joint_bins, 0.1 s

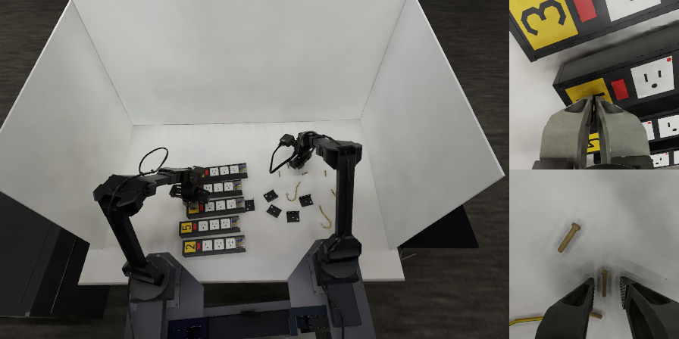R joints 1 40 5 -2 44 -41, 445 -277 14, -1 0 -100, 69 -73 -1, 21. L joints -20 19 36 0 44 -2, 275 189 57, -15 5 -99, -33 -94 0, 0. Camera -155 -35 1071, 49 -3 -87, -10 -99 -2

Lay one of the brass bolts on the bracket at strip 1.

128 128 128 128 128 128 70 128 128 128 128 128 128 0
